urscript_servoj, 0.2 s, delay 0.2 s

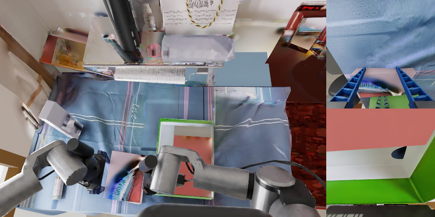R joints -51 -12 73 -81 -44 63 82, 250 136 18, 2 33 -94, -100 6 0, 11. L joints -21 66 -48 -107 60 62 -38, 255 285 21, -1 -9 -100, 100 -4 0, 86. Camera 144 -11 935, 39 10 -92, 5 -100 -8
servoj([-0.8836, -0.2178, 1.2786, -1.4152, -0.7744, 1.0939, 1.4369]) # right
rq_move(228) # right
servoj([-0.3592, 1.1538, -0.8367, -1.8625, 1.0467, 1.0745, -0.6573]) # left
rq_move(38) # left

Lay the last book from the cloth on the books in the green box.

servoj([-0.9285, -0.2695, 1.2228, -1.6018, -0.8059, 1.2002, 1.5001]) # right
rq_move(227) # right
servoj([-0.3783, 1.2305, -0.7799, -2.0235, 1.1275, 1.1302, -0.7194]) # left
rq_move(39) # left
